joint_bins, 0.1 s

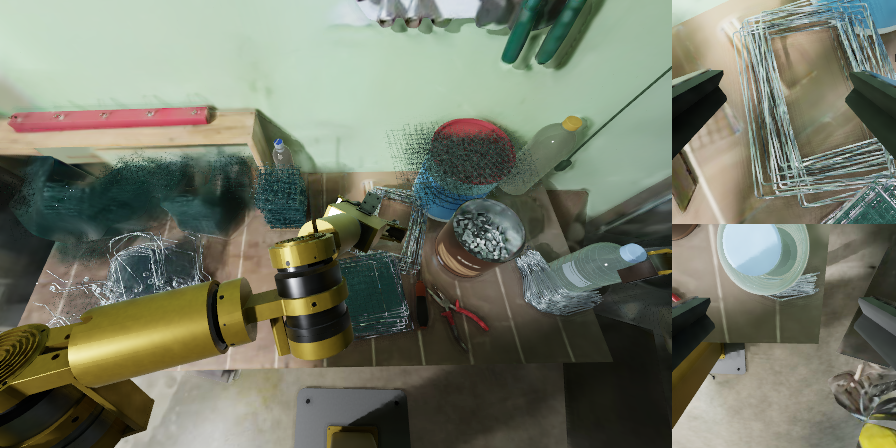R joints -47 41 86 -100 58 136 27, 425 -458 214, 0 1 -100, 4 -100 -1, 91. L joints 26 99 -11 -52 -33 62 -53, 586 -34 113, 51 -30 -81, -50 -86 1, 78. Camera 309 41 663, 42 2 -91, 1 -100 -2

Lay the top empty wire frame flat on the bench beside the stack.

128 128 128 128 128 128 128 255 127 129 139 135 127 121 116 225
